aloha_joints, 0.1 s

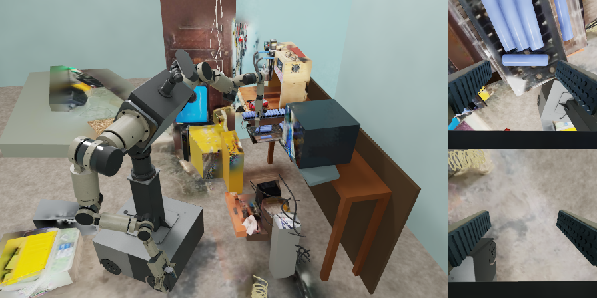R joints 117 -87 68 82 -9 -59 -153, 403 -440 -237, 30 -2 -95, -2 -100 2, 76. L joints -147 -43 111 -121 -58 115 -48, 503 563 84, 0 0 -100, 15 -99 0, 74. Base. Head 52 58. Camera 946 -1167 1127, -30 77 -57, 93 36 0
[-2.570, -0.752, 1.935, -2.105, -1.011, 2.013, -0.844, 0.98, 2.050, -1.525, 1.191, 1.429, -0.160, -1.029, -2.675, 1.00, 0.000, 0.000, 0.000, 0.911, 1.014]

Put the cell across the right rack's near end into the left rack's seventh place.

[-2.560, -0.751, 1.933, -2.110, -1.009, 2.010, -0.842, 1.00, 2.050, -1.525, 1.191, 1.429, -0.160, -1.029, -2.675, 1.00, 0.000, 0.000, 0.000, 0.910, 1.013]
